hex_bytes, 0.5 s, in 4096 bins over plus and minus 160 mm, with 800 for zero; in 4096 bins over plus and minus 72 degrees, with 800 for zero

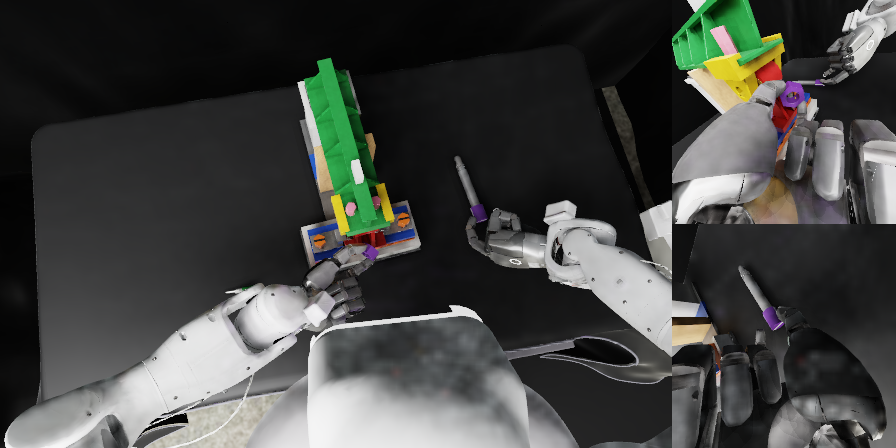R 295 1062 270, -24 54 81, 96 0 29, 37, tips -46 -73 197, -42 -119 197, -23 -78 94, -2 -80 88, 17 -86 79. L 54 957 175, 79 -16 59, 41 86 -31, 30, tips -52 77 190, -52 119 192, -27 82 91, -7 83 86, 12 89 76. Camera 1101, 0 97 23, 100 0 0

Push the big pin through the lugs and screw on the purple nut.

78E7F98C080080080093E8008008008008008008008008008008008008008008008008047FF800800800C60800800800800800800800800800800800800800800800
